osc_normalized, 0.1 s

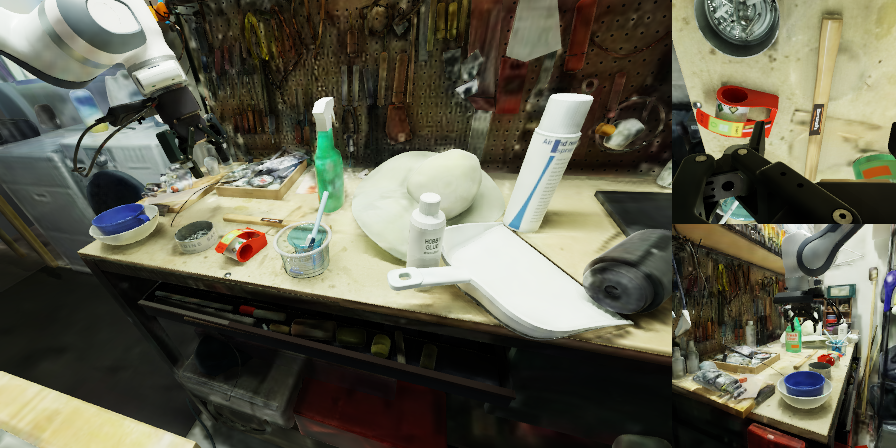R 532 -139 151, 0 -28 -96, 100 -1 0, 88. Camera 66 -569 365, 79 27 -55, 28 -96 -8

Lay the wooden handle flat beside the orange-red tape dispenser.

[0.000, 0.000, 0.000, 0.000, 0.000, 0.000, -0.99]
